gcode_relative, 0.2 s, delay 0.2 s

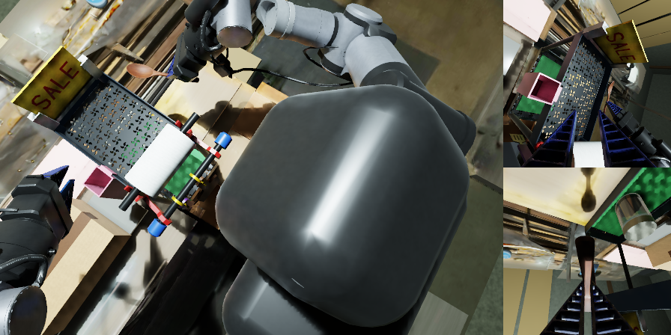R 488 -191 243, 46 34 -82, -47 88 10, 10. L 454 128 406, 52 -51 -68, 34 -61 71, 30. Camera 113 25 950, 10 -16 -98, -86 -51 0

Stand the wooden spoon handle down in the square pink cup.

T1 G91 G1 X-1.8 Y42.6 Z32.1 A3.3 B-3.2 C6.3 S0.0
T2 G91 G1 X-0.2 Y-1.3 Z24.1 A1.1 B-9.9 C-1.5 S30.2
